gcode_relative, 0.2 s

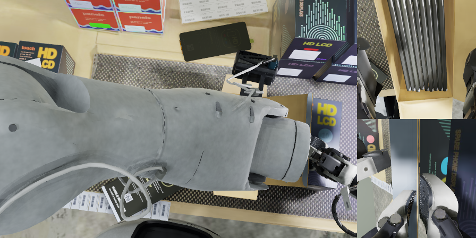R 378 -189 156, 42 73 -54, 6 -61 -79, 2. L 400 -77 161, 32 -1 -95, -1 -100 1, 86. Camera 225 11 894, 21 4 -98, 20 -98 0

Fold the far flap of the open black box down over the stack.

T1 G91 G1 X0.0 Y0.0 Z0.0 A0.0 B0.0 C0.0 S0.0
T2 G91 G1 X14.4 Y2.4 Z16.0 A-0.3 B-3.0 C-6.0 S87.4
